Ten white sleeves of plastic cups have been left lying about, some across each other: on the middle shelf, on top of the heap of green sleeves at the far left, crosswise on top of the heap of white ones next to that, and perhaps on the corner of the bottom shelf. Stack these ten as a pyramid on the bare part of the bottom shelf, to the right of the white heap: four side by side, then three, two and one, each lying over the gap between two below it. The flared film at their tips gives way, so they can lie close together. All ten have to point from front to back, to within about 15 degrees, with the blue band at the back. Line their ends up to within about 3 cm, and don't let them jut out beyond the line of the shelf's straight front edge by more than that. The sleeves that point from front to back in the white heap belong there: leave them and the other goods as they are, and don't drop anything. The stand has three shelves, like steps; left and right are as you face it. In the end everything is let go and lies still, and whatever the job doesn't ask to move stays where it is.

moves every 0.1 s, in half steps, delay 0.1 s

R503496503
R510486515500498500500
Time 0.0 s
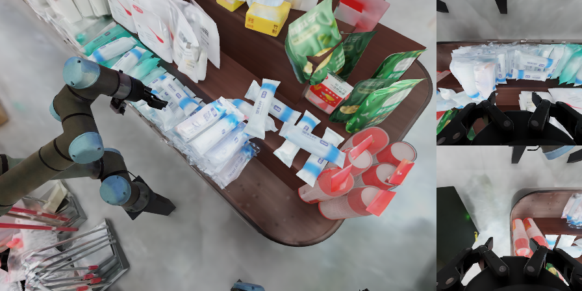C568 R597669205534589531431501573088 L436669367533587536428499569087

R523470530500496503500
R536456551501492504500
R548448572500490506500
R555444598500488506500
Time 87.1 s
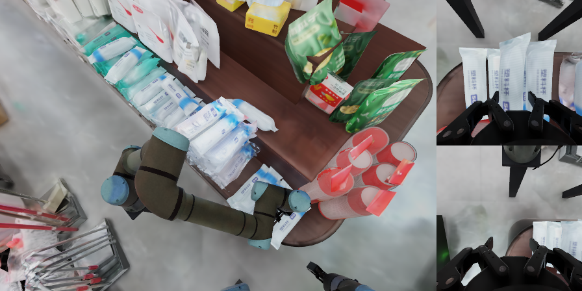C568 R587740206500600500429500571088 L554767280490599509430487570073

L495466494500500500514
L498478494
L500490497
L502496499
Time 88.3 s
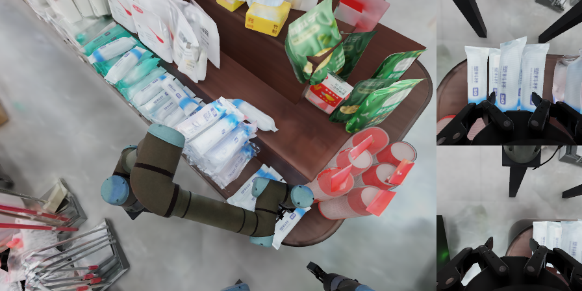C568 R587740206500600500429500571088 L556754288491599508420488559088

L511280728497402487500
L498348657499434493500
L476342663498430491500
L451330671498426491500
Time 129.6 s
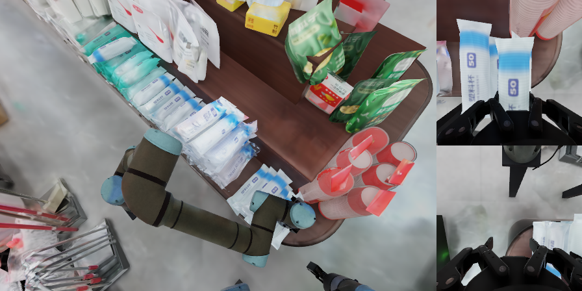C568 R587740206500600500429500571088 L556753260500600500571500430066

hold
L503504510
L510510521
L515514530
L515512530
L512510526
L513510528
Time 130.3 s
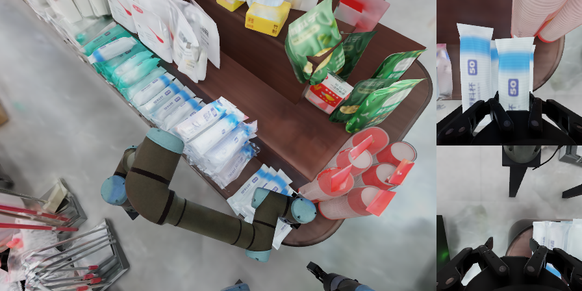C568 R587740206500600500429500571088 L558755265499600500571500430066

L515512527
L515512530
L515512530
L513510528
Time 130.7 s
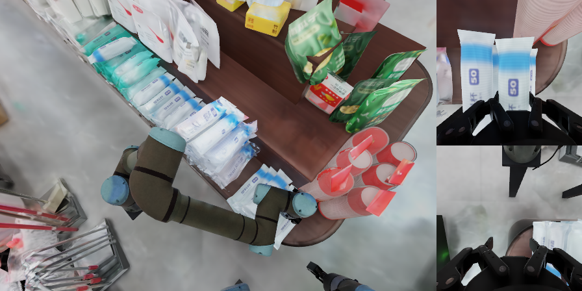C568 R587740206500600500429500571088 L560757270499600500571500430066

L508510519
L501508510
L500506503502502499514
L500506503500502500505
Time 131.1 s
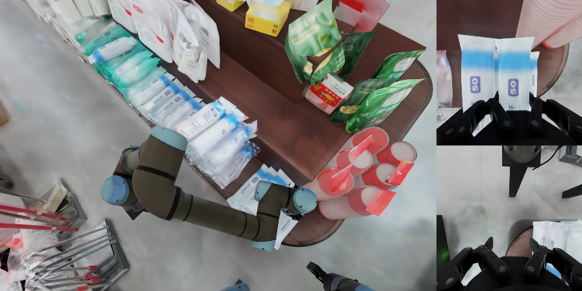C568 R587740206500600500429500571088 L561759272500600500571500430066

L501500502500502500505
hold
L501486502
L501474502
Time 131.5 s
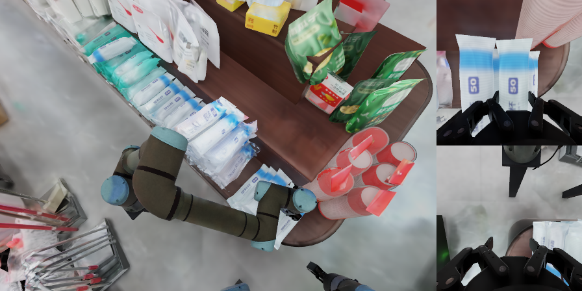C568 R587740206500600500429500571088 L561759272499600500570500429071

L501464502
L501462502
L501462502
L501472502
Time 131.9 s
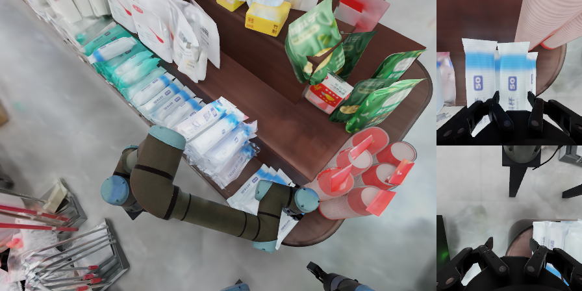C568 R587740206500600500429500571088 L561753272499600500570500429071

L501472502502500499517
L501470502502500499517
L500468500500500500516
L500480500
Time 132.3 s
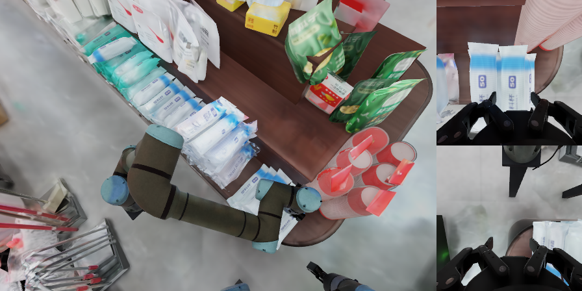C568 R587740206500600500429500571088 L561748272500600501570501429088

L500490500
L501496502
L500496500
hold
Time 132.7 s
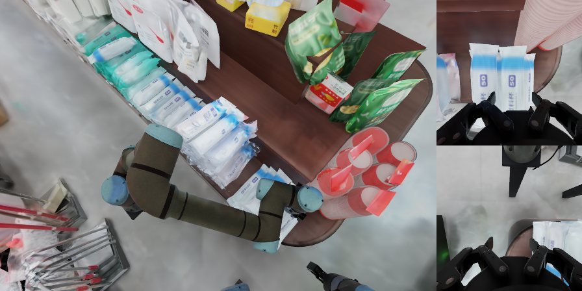C568 R587740206500600500429500571088 L561748272499600500570501429088

hold
hold
hold
L497488515
L486454557
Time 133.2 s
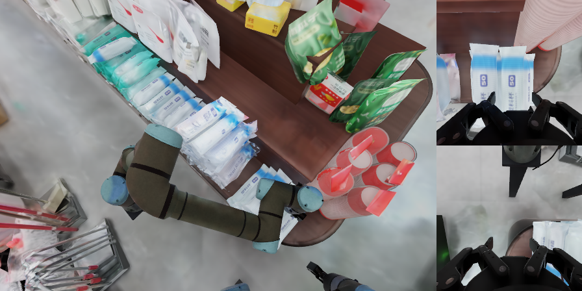C568 R587740206500600500429500571088 L561747272499600500570500429088

L464404618500504500500
L435356677499506498500
L398320719500508500500
L423378650
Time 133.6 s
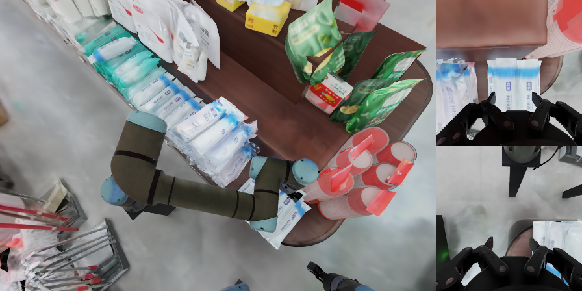C568 R587740206500600500429500571088 L551725300500600500568500427088

L391364662502506499500
L347348678500508500500
L360364659500508500500
L337368642500508500500
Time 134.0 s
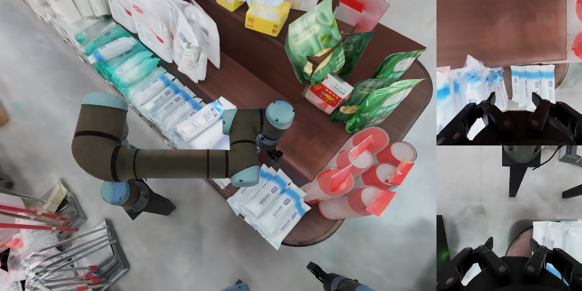C568 R587740206500600500429500571088 L527698331500600500565500424088

L298366636500508500500
L318378622
L313392592500506500500
L296400575500508500500
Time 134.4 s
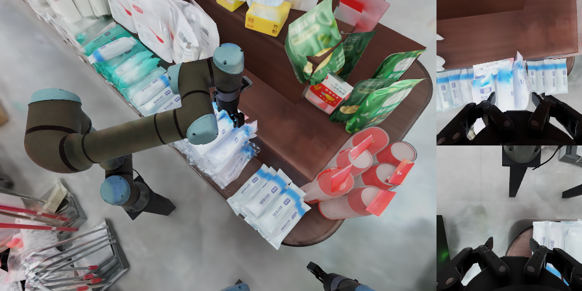C568 R587740206500600500429500571088 L499680349500600500562500421088

L316408565
L334428540
L345442522501504502500
L317434520
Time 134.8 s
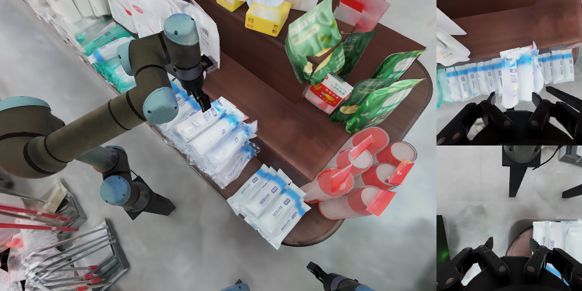C568 R587740206500600500429500571088 L463663360500600500559500419088

L387462507500506500500
L452486502
L490498501
hold
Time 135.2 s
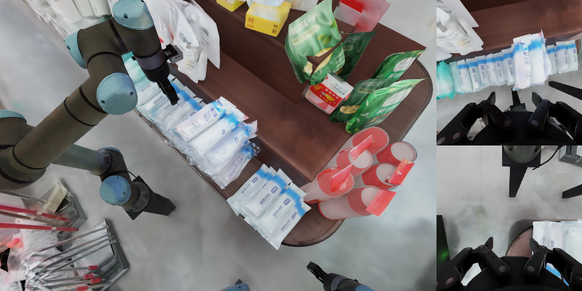C568 R587740206500600500429500571088 L448658361500600500557500418088

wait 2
L502500509
L505500533
L507498573
L508502617
L499508659
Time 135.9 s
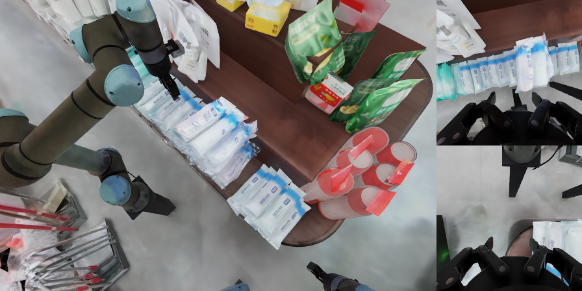C568 R587740206500600500429500571088 L450658371500600500557500418088

L482520694500502500500
L455532728
L421548752500504500500
L378564770
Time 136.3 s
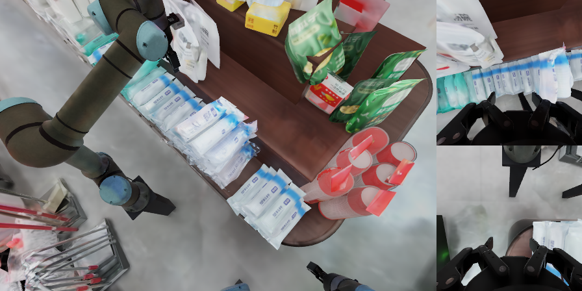C568 R587740206500600500429500571088 L443663410500600500556500417088

L407548677
L380558674500502500500
L338578686
L352570666
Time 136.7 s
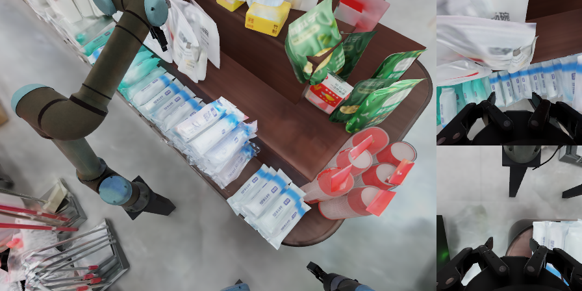C568 R587740206500600500429500571088 L420674446500600500555500416088

L330580646498502501500
L298590639
L314582625
L312584598
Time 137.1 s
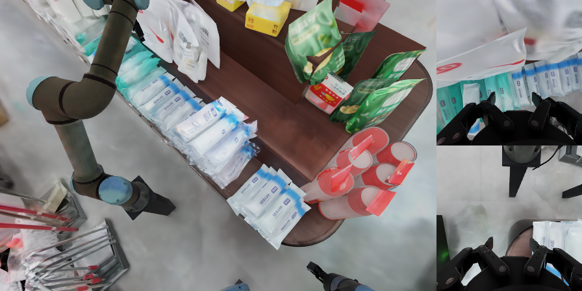C568 R587740206500600500429500571088 L386690473500600499554499416088

L296590582500502500500
L317580572
L337574547
L350568534
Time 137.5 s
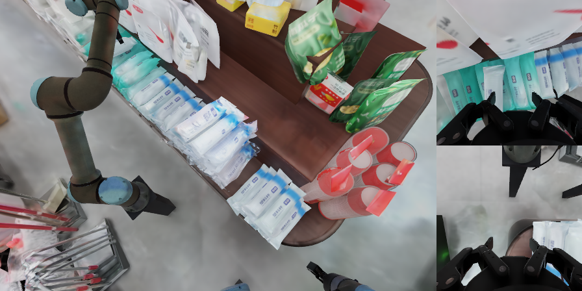C568 R587740206500600500429500571088 L359702483500600500553500415088

L321580534500502500500
L391552517
L450524506
L486508502
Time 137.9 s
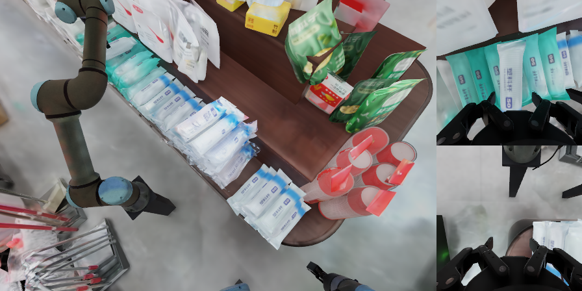C568 R587740206500600500429500571088 L334712488500600500552500415088

L497502500
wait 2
L501512502
L504524505
L505528506
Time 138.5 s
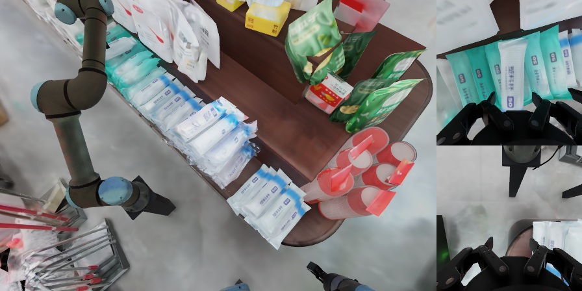C568 R587740206500600500429500571088 L334714488500600499552499415088

L505526503
L504530502
L503534500
L501528502
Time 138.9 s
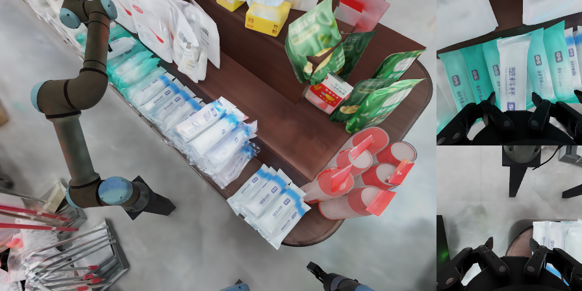C568 R587740206500600500429500571088 L335720489500600499552499415088

L502528499
L502528499
L502520499
L501510502503500500460
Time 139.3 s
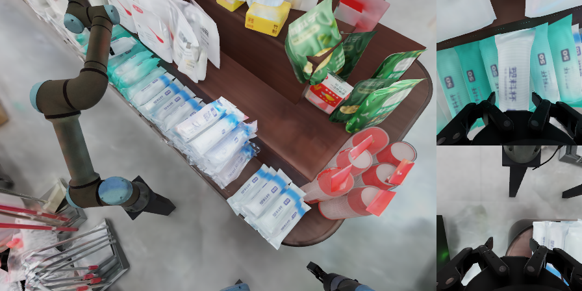C568 R587740206500600500429500571088 L335726488500600499552499415088

L501502502503500500460
L501498502500500500460
L503496500500500500460
L501496502500500500460
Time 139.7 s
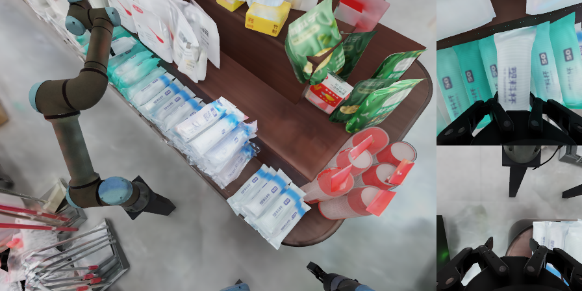C568 R587740206500600500429500571088 L335726489500600500552500415067

L502498499500500500460
L500484494500508500460
L498478489500516500460
L497472484500520500490
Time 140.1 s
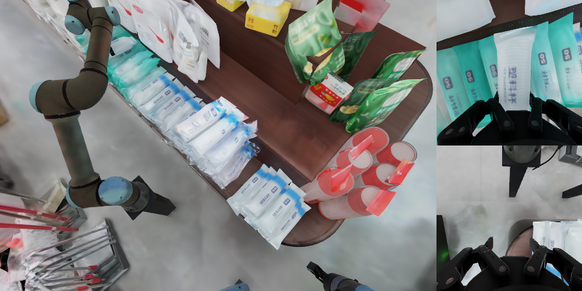C568 R587740206500600500429500571088 L335725488500600500549500413066

L496470483500520500490
L496470483500520500490
L495470485500520500490
L495470485500520500490
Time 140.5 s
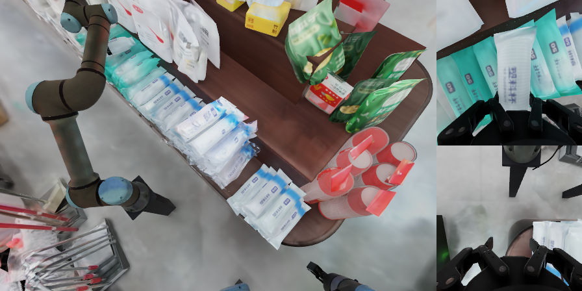C568 R587740206500600500429500571088 L334720485500600499537499407066

L494470484500522500490
L494468484503520500490
L497480490502512499490
L499490496
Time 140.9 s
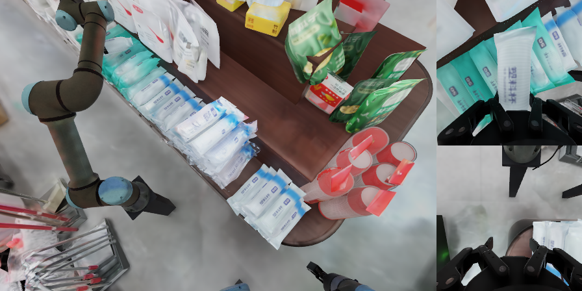C568 R587740206500600500429500571088 L333716482500600500526500403066

hold
hold
hold
L515494495500504500490
L556468489500516500490
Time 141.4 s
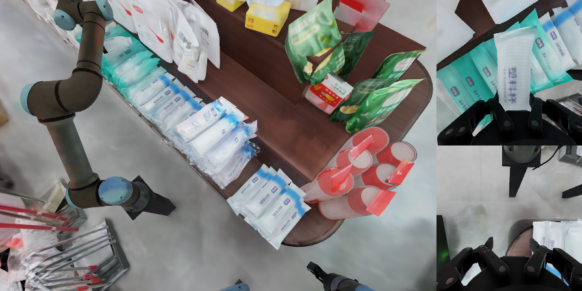C568 R587740206500600500429500571088 L334715482500600500526500403066

L618430472500536500490
L680390449501556502490
L725366415501572502490
L753348378501586502490
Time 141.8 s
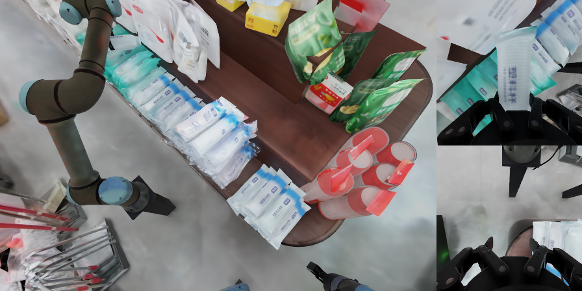C568 R587740206500600500429500571088 L361700474500600500496500400066

L670396410500558500490
L669394381500566500490
L680388341500578500490
L662400354500572500490
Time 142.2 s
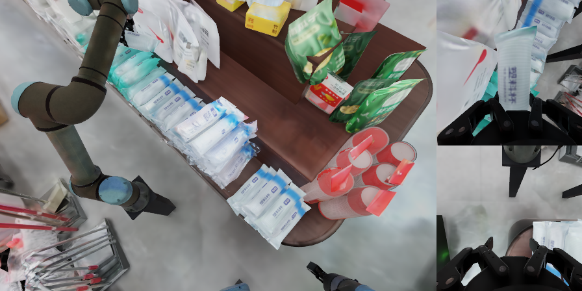C568 R587740206500600500429500571088 L397679452500600499452499412066

L639404333502574499490
L629408300500584500490
L615418317502576499490
L584430315500576500490
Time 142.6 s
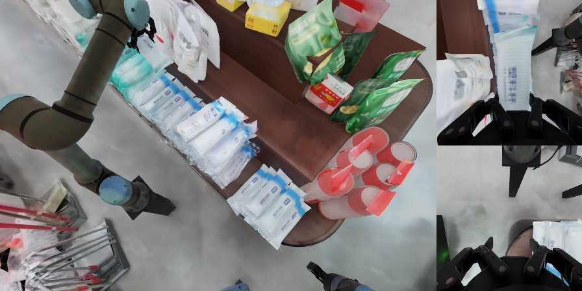C568 R587740206500600500429500571088 L421661418500600500415500447066

L561442298500584500490
L561430227500612500490
L519452252502604499490
L491470287500594500490
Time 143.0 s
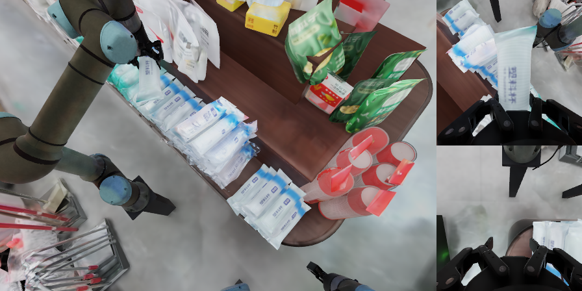C568 R587740206500600500429500571088 L430652379500600500400500501066

L471486322500584500490
L464496362500568500490
L468502401499552498490
L479502442499532498490
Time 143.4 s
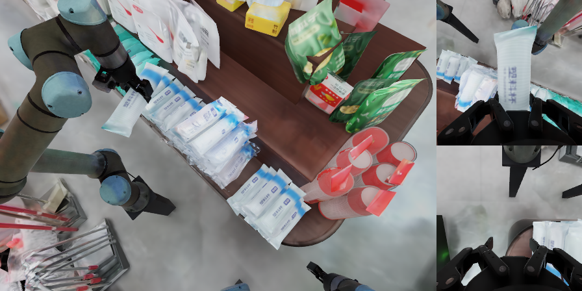C568 R587740206500600500429500571088 L425651351500600500411500545066

L489502475500514500490
L498502494
hold
hold
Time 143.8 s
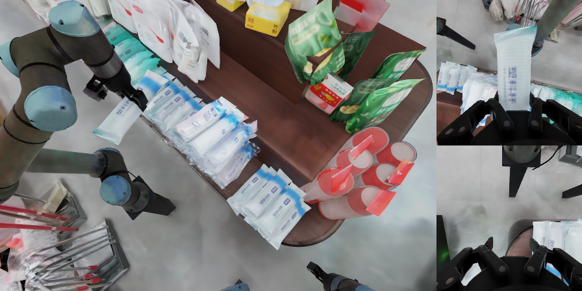C568 R587740206500600500429500571088 L423651348500600500413500550066

hold
L515502503
L563514509500504500490
L634532515500506500490
L705554509500510500490
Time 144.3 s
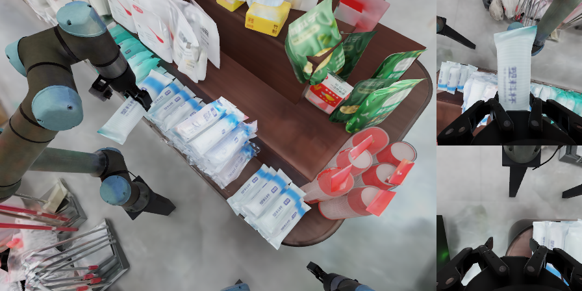C568 R587740206500600500429500571088 L433653350500600500414500552066

L762580489500512500490
L801610455500514500490
L703580458500510500490
L709598427500510500490
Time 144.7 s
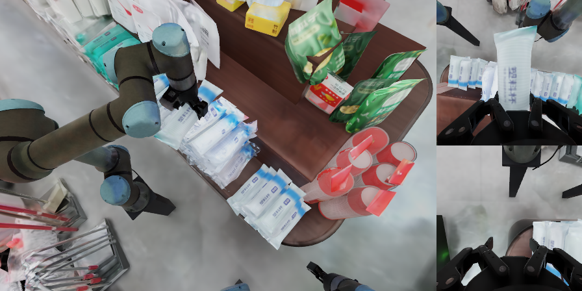C568 R587740206500600500429500571088 L475667346499600500418499557066

L730626387500512497490
L705616395500510500490
L686630370500510500490
L681652337500510500490
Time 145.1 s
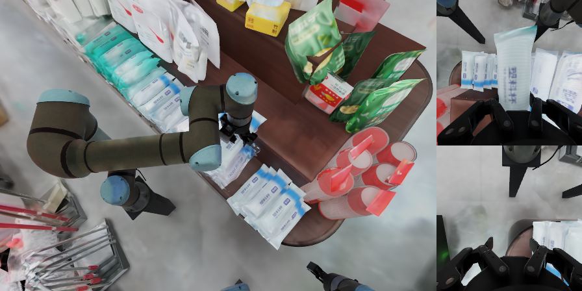C568 R587740206500600500429500571088 L512688329500600500422500562066

L659638351500510500490
L625634348500510500490
L606638338500510500490
L594624354500508500490
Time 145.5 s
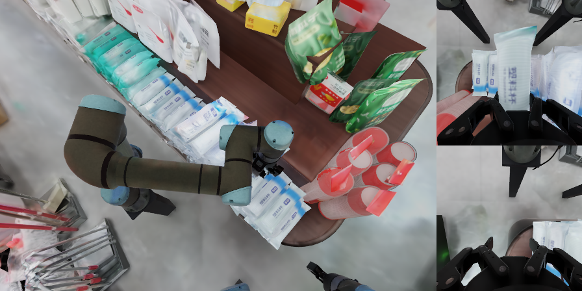C568 R587740206500600500429500571088 L541716297500600500427500568066

L561604377500506500490
L545586396500506500490
L542590393500506500490
L518540453
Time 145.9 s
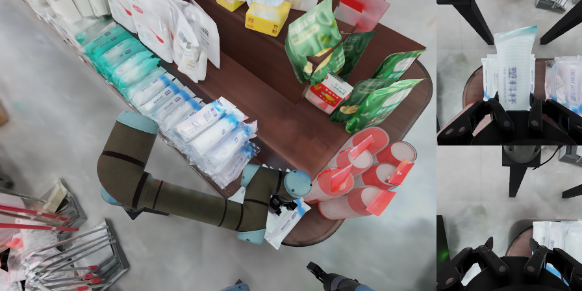C568 R587740206500600500429500571088 L551734276499600500429499571066

L505508488
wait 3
L504508507
L507518515
L511526522
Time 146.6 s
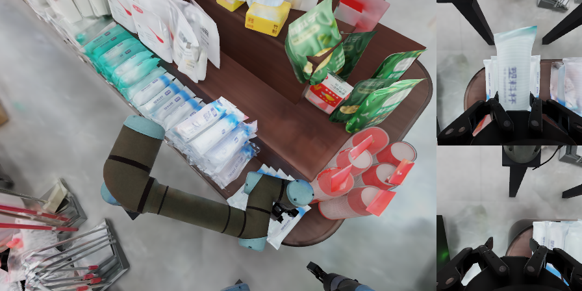C568 R587740206500600500429500571088 L552736275500600500429500571066

L510526523
L508526522
L508526522
L506518513
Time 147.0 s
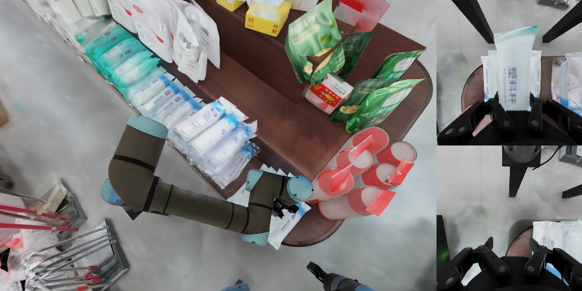C568 R587740206500600500429500571088 L554741279500600500429500571066

L504512507
L500508500
L500506500500500500514
L498506501500500500505
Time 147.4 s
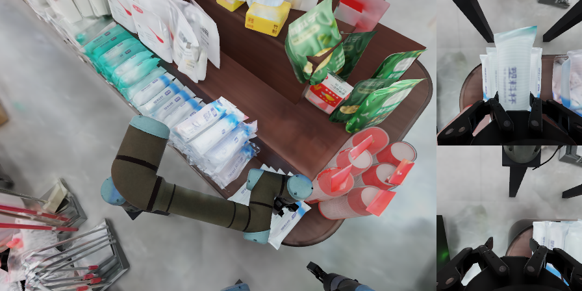C568 R587740206500600500429500571088 L554743280500600500429500571066

L498502501500500500505
hold
L498488501
L498476501
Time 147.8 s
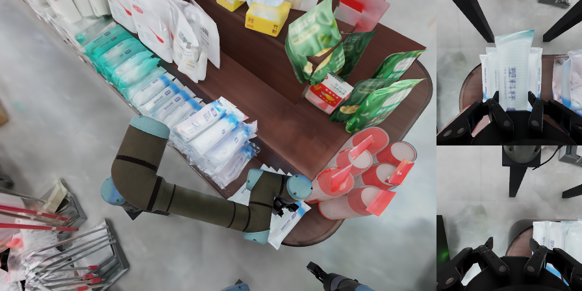C568 R587740206500600500429500571088 L554743280500600500429500571071

L500464500
L503462500
L501462502
L501472502
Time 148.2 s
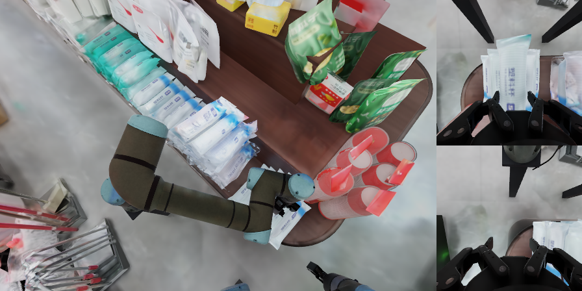C568 R587740206500600500429500571088 L554737280499600500429499571071

L499472498499500498517
L499470498499500498517
L497468497500500500516
L499480498
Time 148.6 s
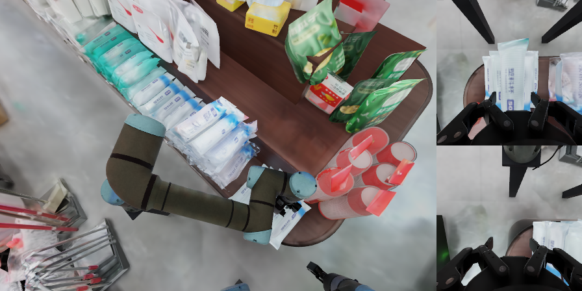C568 R587740206500600500429500571088 L554732280500600500429500571088

L499492498
hold
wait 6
L478452474
L418352423
